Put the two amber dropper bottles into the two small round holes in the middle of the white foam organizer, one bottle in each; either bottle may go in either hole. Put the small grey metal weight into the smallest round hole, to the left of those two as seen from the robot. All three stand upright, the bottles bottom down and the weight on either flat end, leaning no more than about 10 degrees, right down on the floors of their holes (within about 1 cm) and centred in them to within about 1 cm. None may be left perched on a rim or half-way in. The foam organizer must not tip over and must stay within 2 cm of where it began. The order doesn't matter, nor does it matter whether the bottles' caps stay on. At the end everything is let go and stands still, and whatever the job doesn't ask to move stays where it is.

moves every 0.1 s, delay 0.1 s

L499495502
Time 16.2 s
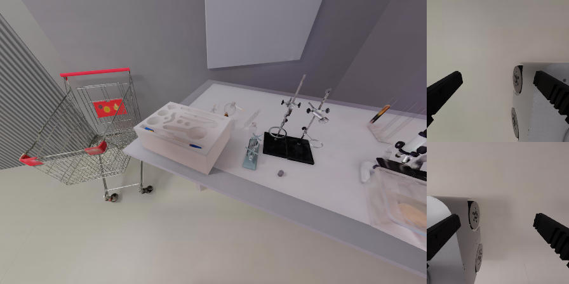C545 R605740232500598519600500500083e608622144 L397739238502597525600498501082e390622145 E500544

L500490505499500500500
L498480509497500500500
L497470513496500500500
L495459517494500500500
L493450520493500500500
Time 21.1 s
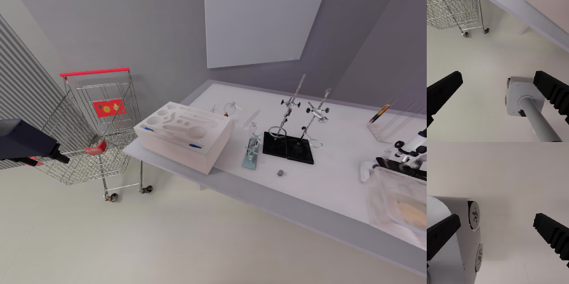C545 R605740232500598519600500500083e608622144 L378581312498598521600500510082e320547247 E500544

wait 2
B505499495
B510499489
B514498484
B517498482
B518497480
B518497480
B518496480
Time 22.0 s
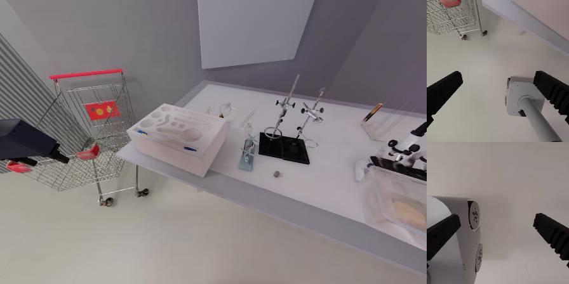C545 R605741232500598519600500499083e608622144 L379581313498598521600500509082e321547248 E500544

B518496479
B518496479
B518497479
B518497479
B518497479
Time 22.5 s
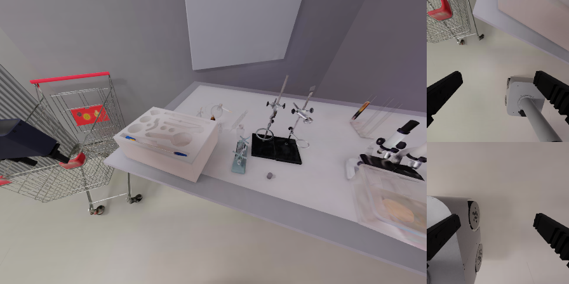C545 R604741232500598519600500499083e607623144 L378582313498598521600500509082e320548248 E500544

B518497480
B518497480
B518497479
B518496479
B518496479
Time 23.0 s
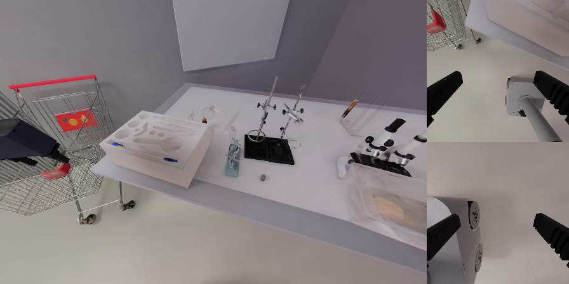C545 R606741232500598519600500499083e608622144 L380581314498598521600500509082e322547249 E500544

B519496479
B519497479
B519497480
B518497480
B518497480
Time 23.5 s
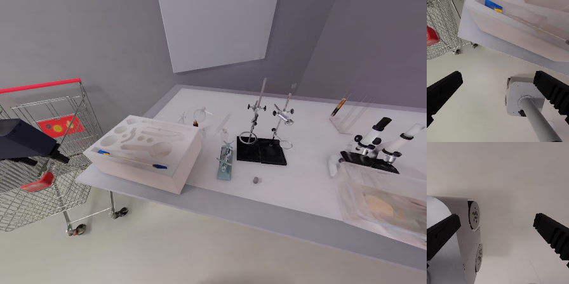C546 R607743233500598519600500500083e610625145 L380584312498598521600500510082e322550246 E500544

B518497480
B518497479
B518497479
B518497479
B518497479
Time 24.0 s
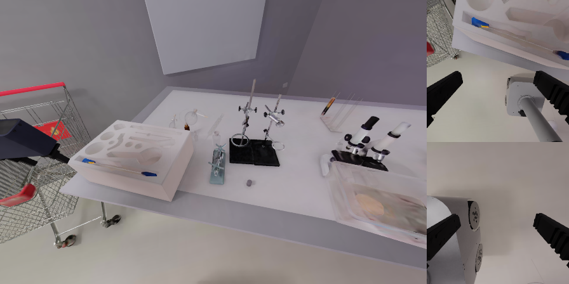C545 R601742230500598519600500499083e604623142 L375582311498598521600500509082e317548246 E500544

B519496479
B519496479
B519496479
B518497480
B518497480
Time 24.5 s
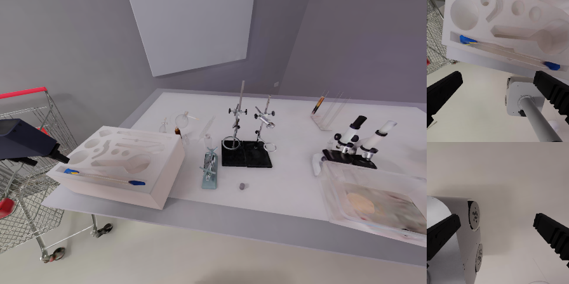C545 R607739234500598519600500500083e610620146 L380579314498598521600500509082e322545248 E500544

B518497480
B518497479
B518497479
B518497479
B518497479
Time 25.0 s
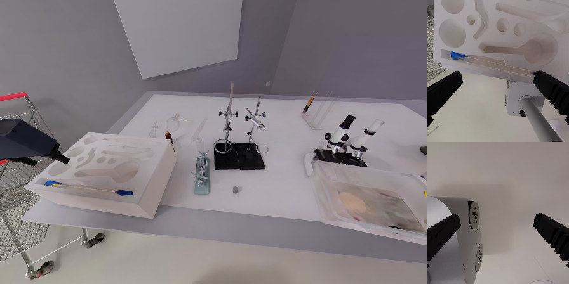C546 R605743231500598519600500499083e608624143 L379583312498598521600500509082e321549247 E500544

B519497479
B519497480
B519497480
B519497480
B518497479
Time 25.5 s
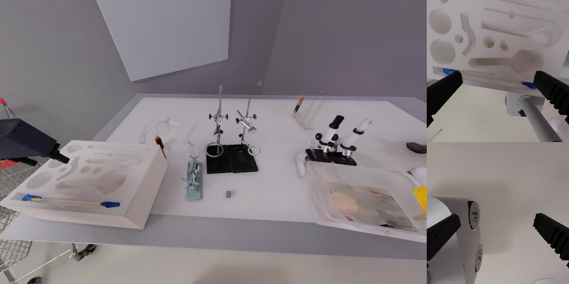C545 R607741232500598519600500499083e609622144 L381581313498598521600500509082e322547248 E500544

B518497479
B518497479
B518497479
B518497479
B519497479
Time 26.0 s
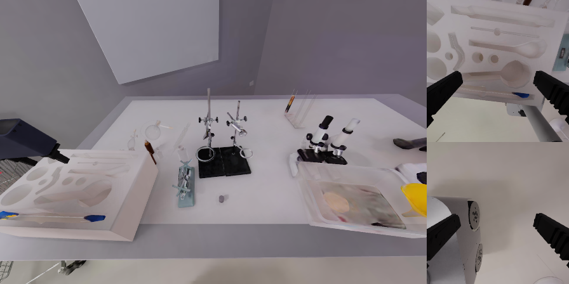C545 R610744230500598519600500500083e613625142 L383584310498598521600500509082e325550244 E500544

B519497480
B519497480
B519497480
B518497479
B518497479
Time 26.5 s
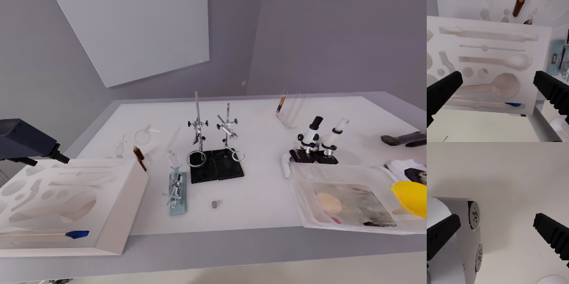C545 R605742233500598519600500499083e608624145 L379583313498598521600500509082e321549248 E500544

B518497479
B518498479
B518498479
B518498480
B514498485
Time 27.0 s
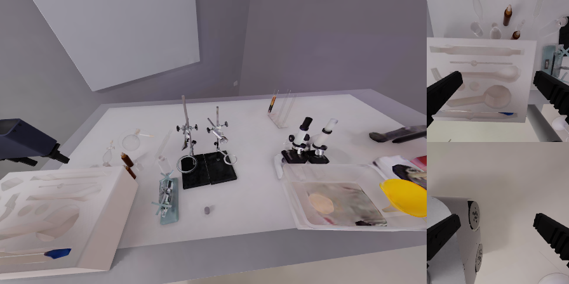C544 R607741233500598519600500499083e610622145 L381581313498598521600500509082e323547247 E500544

B509498491
B505499495
hold
hold
hold
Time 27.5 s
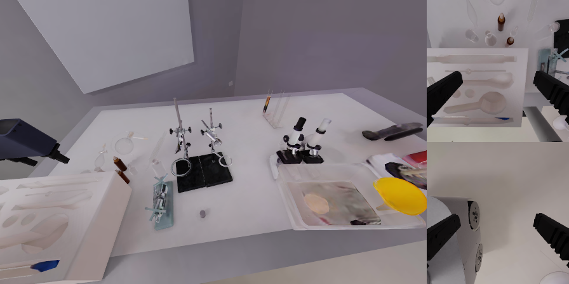C545 R606741230500598519600500500083e610623142 L379582308498598521599500510082e321548242 E500544

hold
L502503503499499500460
L503506506499499500460
L506513513497500500471
L508520518495501499487
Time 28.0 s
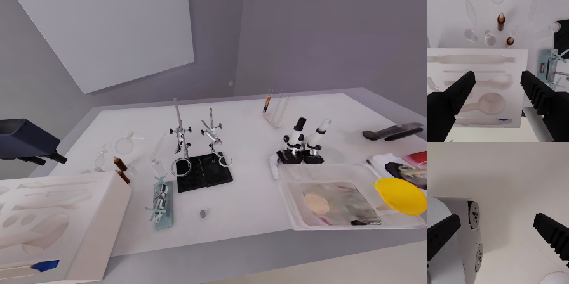C545 R606741230500598519600500500083e610623142 L380583310498598519599500511049e323548244 E500544

L512528525493501499494
L515533531491500500500
L516540532490500500500
L516545531490501499500
L513547524494501499500
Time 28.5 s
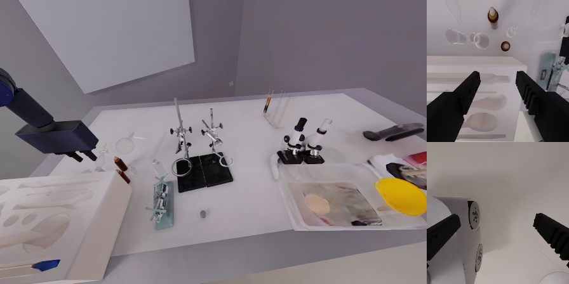C545 R606741230500598519600500500083e610623142 L386601325499600504599500511041e333551257 E500544

L510547517
L506540510
L503533506
L501522503
L501513501
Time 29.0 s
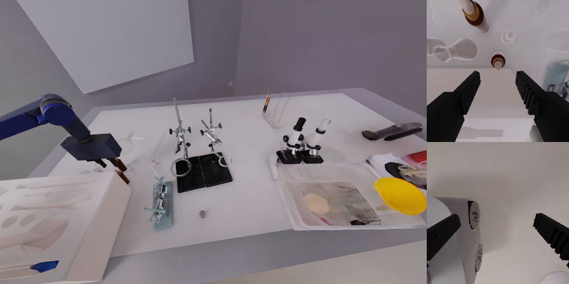C545 R606741230500598519600500500083e610623142 L389622333500600500599500510040e339558262 E500544

L501506501
hold
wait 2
L499506499
L499512499
L499521499
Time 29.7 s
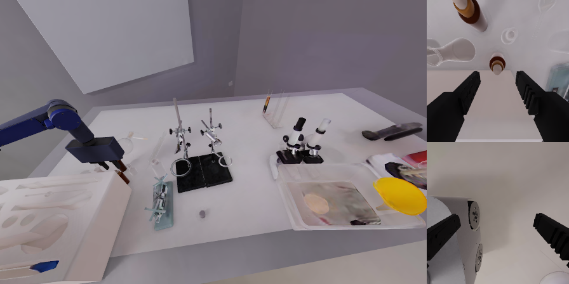C545 R606741230500598519600500500083e610623142 L390626333500600501599500510040e340560262 E500544

L499527499
L499522499
L499516499
L500508500
hold
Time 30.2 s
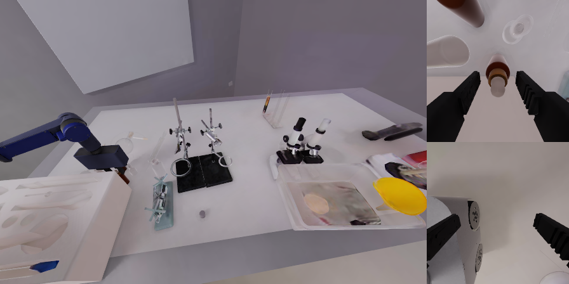C545 R606741230500598519600500500083e610623142 L390636333500600500599500510040e340564261 E500544

hold
hold
L500500500500500500469
L500500499499500500469
L500500500500500500482
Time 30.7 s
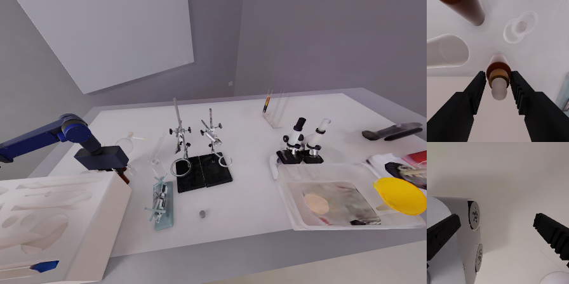C545 R606741230500598519600500500083e610623142 L389636333500600500599500510024e340564261 E500544

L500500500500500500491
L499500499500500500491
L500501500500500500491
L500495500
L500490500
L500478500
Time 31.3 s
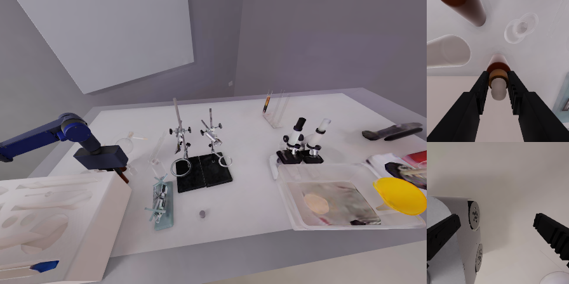C545 R606741230500598519600500500083e610623142 L389635333499600500599501510020e340563261 E500544

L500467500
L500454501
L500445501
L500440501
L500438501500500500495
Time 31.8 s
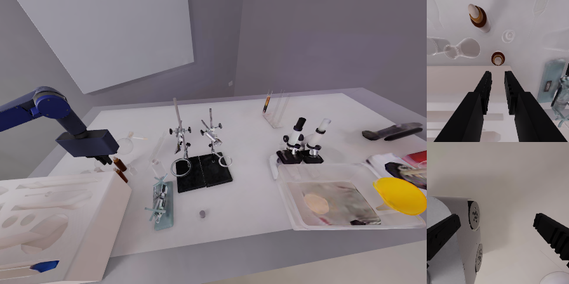C545 R606741230500598519600500500083e610623142 L389612332500600500600501510013e340554263 E500544

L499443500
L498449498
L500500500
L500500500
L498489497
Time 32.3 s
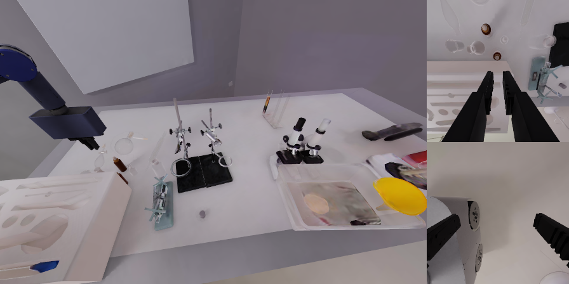C545 R606741230500598519600500500083e610623142 L389593332500600500599500510010e341545265 E500544

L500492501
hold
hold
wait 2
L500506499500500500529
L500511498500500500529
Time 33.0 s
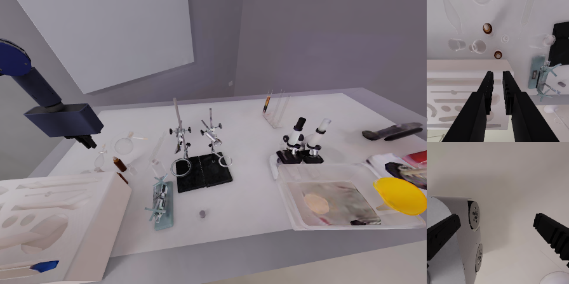C545 R606741230500598519600500500083e610623142 L389591332500600500599500510016e341545265 E500544

L500523497500500500517
L500533496
L500545496
L500554497
L499549498
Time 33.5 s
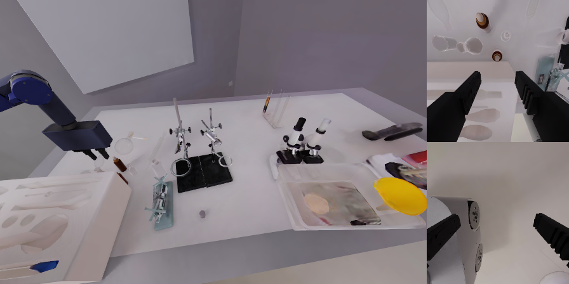C545 R606741230500598519600500500083e610623142 L389608331500600500600500510039e339552263 E500544

L499540498
L500526499
L500516500
L500508500
hold
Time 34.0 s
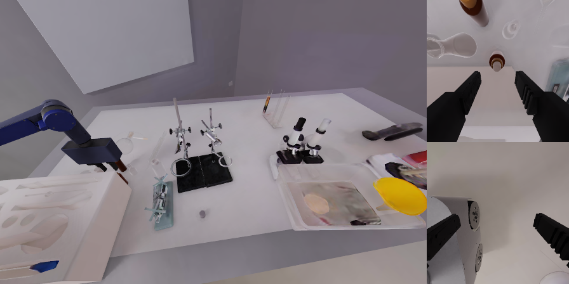C545 R606741230500598519600500500083e610623142 L389624330500600500600500510039e338559261 E500544

hold
hold
L499505501
L498511501
L499519501
L499525501
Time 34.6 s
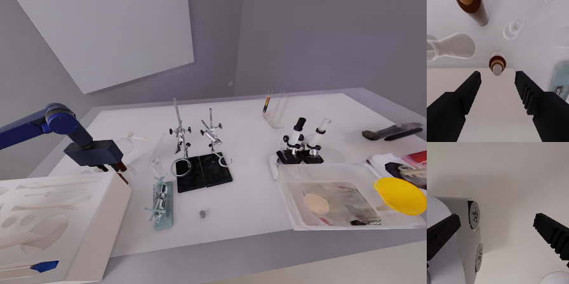C545 R606741230500598519600500500083e610623142 L389628331500600500599500510039e338561260 E500544

L499522500
L500515500
L500507500
hold
hold
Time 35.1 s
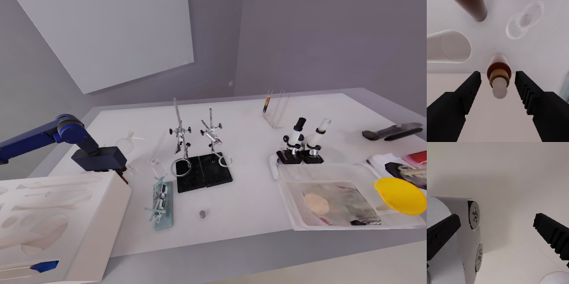C545 R606741230500598519600500500083e610623142 L388636331500600500599500510039e338564260 E500544

hold
L500500500500500500471
L500500500500499500471
L500500500500499500483
L500500500500500500491
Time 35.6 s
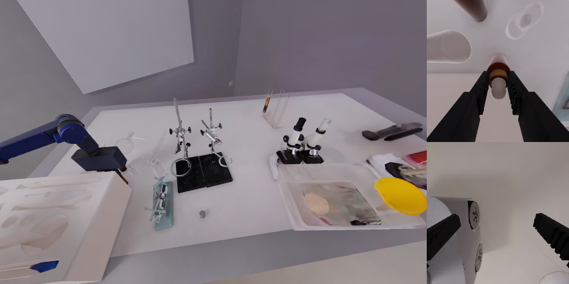C545 R606741230500598519600500500083e610623142 L388636331500600500599500510019e339564260 E500544

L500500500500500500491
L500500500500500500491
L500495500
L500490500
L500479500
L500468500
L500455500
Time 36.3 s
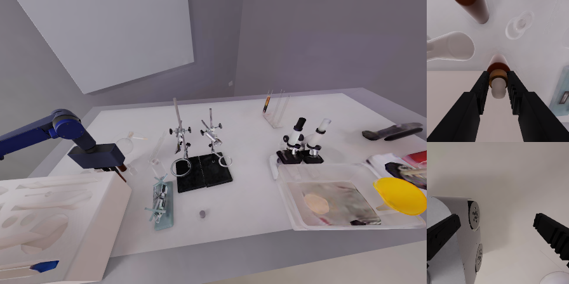C545 R606741230500598519600500500083e610623142 L388630331499600500599501510019e339561261 E500544

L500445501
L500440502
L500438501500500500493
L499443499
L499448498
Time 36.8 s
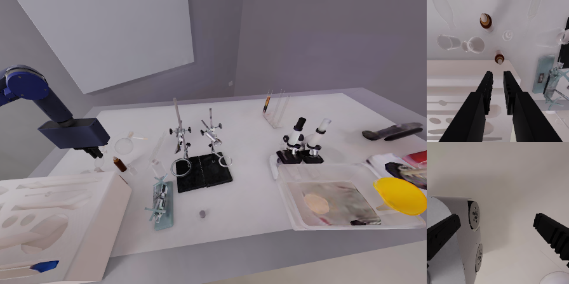C545 R606741230500598519600500500083e610623142 L388600331500600499599501510012e339549263 E500544

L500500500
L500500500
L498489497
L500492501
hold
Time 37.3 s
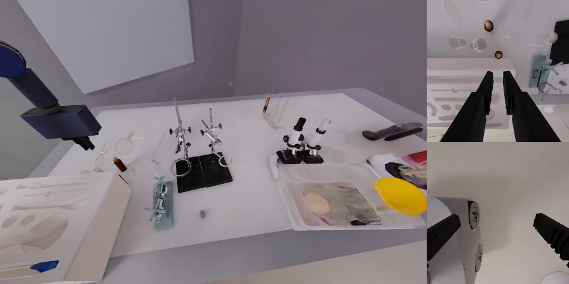C545 R606741230500598519600500500083e610623142 L388591330500600500599500510011e340545264 E500544

hold
hold
L500505499499500500529
L500510498498500500529
L501523498497500500516
L502534497495500499500
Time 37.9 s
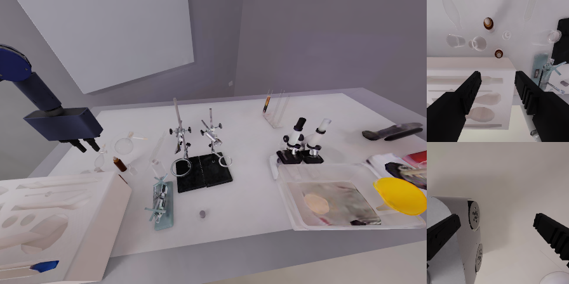C545 R606741230500598519600500500083e610623142 L388594330500600498599500511039e340547264 E500544

L501545497496500499500
L500553498
L500548498
L500540499
L500527499
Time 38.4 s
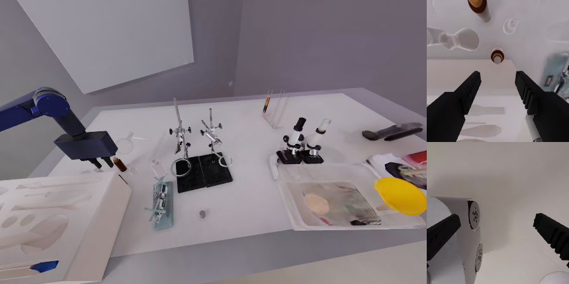C545 R606741230500598519600500500083e610623142 L389618329501600494599500511039e340556263 E500544

L499516499
L499507500
hold
hold
hold
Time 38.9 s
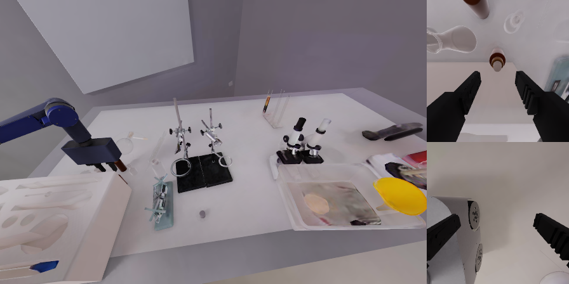C545 R606741230500598519600500500083e610623142 L389624329501600494599500511039e340559262 E500544

L500505500
L499511500
L499519501
L500526500
L500521499
L500515499
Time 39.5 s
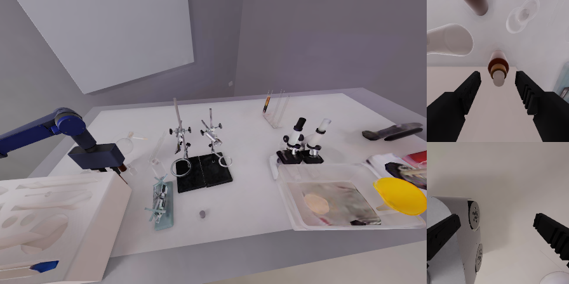C545 R606741230500598519600500500083e610623142 L388633329501600494599500511039e340562261 E500544

L500508500
L500502500
hold
hold
L500500500500500500469
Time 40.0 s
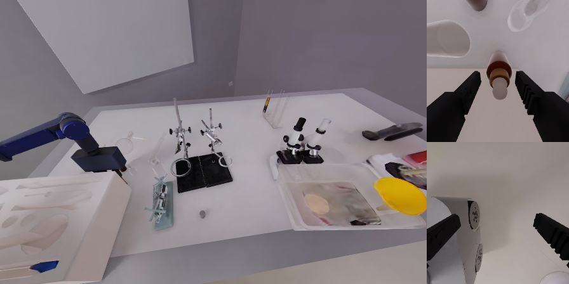C545 R606741230500598519600500500083e610623142 L388636329501600493599500511039e340564261 E500544

L500500500500500500469
L500500500500500500482
L500500500500500500489
L500500500500500500489
L500500500500500500489
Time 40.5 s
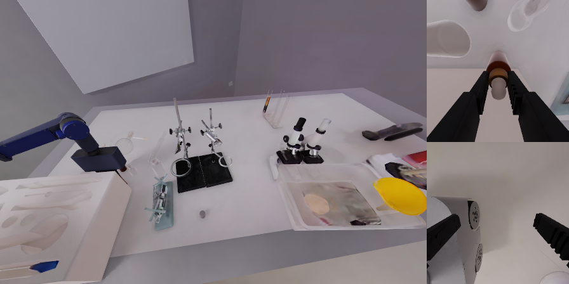C545 R606741230500598519600500500083e610623142 L388636329501600493599500511020e340564261 E500544

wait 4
L500495500
L500491500
L500481500
L500471501
L500461502
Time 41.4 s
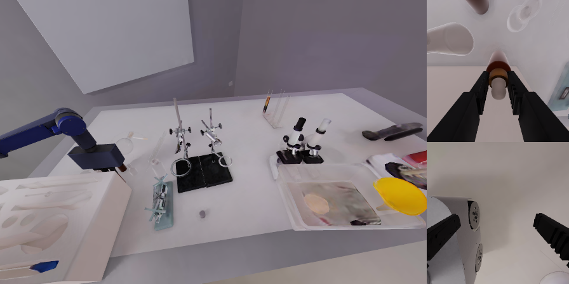C545 R606741230500598519600500500083e610623142 L388630329500600493599500510020e340561262 E500544

L500455502
L500452502
L500451502
L500450502
L501450502
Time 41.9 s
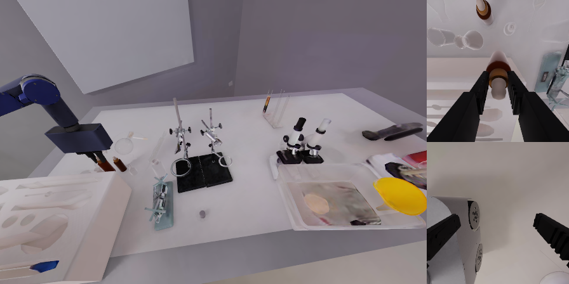C545 R606741230500598519600500500083e610623142 L388606329500600493599500510020e340551264 E500544

L498456499
L495460495
L487472486
L480482479
L471492469
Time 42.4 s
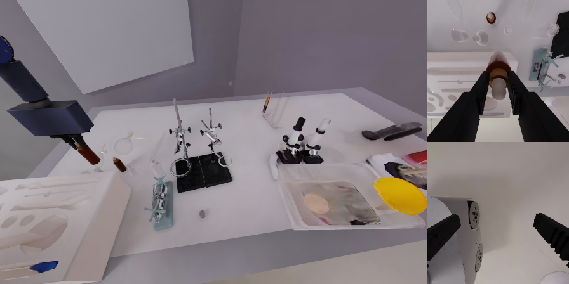C545 R606741230500598519600500500083e610623142 L384586326501600494599500510020e338543262 E500544

L465498461
L461500457
L459500455
L459500455
L460500455
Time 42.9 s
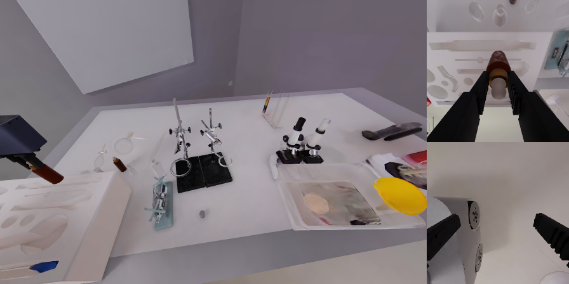C545 R606741230500598519600500500083e610623142 L365584304501600494599500510020e322547242 E500544

L461500456
L462500458
L468502465
L475503471e489500462
L484511481e492500471
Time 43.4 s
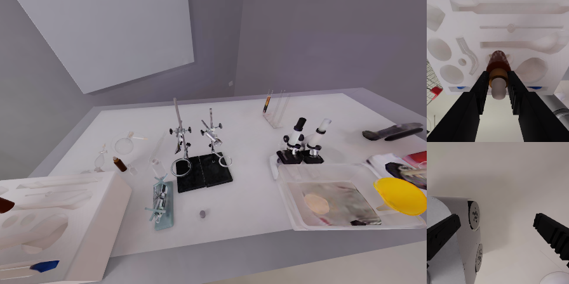C545 R606741230500598519600500500083e610623142 L347585282501600493599500510020e311550219 E500544

L490517490
L495516495
L499512498
L500506499
hold
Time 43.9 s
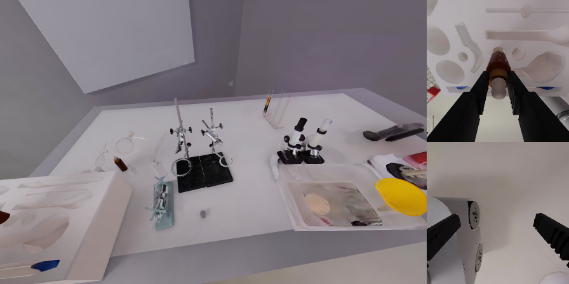C545 R606741230500598519600500500083e610623142 L343591278501600494599500511020e309551210 E500544

hold
hold
L500504502500500500505
L500507504
L500508502
L501508500
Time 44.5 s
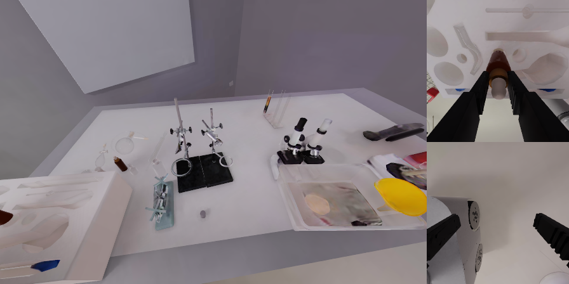C545 R606741230500598519600500500083e610623142 L343593278501600494599500511020e309551209 E500544

L500505500
hold
hold
hold
L500503500
L501506500
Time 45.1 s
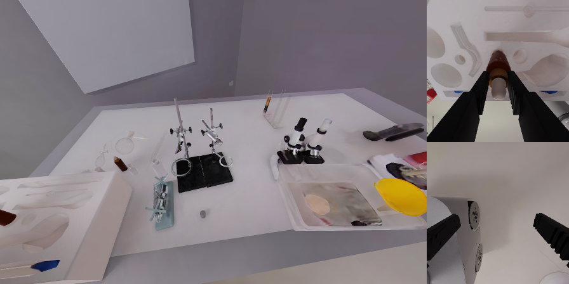C545 R606741230500598519600500500083e610623142 L343595278501600494599500511020e309552209 E500544

L501507500
L500508500
L500515500
L500521500
L500524499
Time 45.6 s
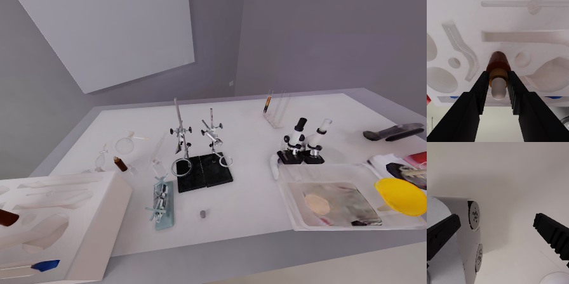C545 R606741230500598519600500500083e610623142 L343601279501600494599500511020e309552207 E500544

L500526499
L500524499
L500521499500500501500
L500515500
L500510500
